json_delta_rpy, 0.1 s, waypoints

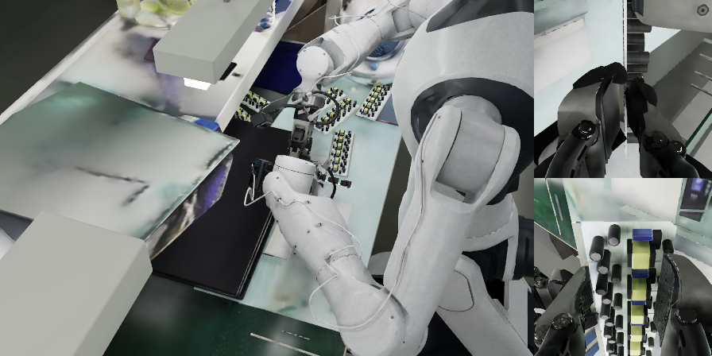R 325 4 150, 0 67 -75, 0 -75 -67, 43. L 269 40 162, 0 -75 -66, -2 -66 75, 1. Camera 90 878 1044, 23 -66 -72, -94 -33 0

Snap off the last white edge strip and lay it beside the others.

{"right": {"position": {"x": -0.6, "y": 0.5, "z": 0.3}, "rotation": {"roll": -0.1, "pitch": -0.2, "yaw": 0.2}, "grip": 0.00}, "left": {"position": {"x": -0.4, "y": 0.8, "z": -1.3}, "rotation": {"roll": -8.0, "pitch": -0.2, "yaw": 0.0}, "grip": 0.00}}
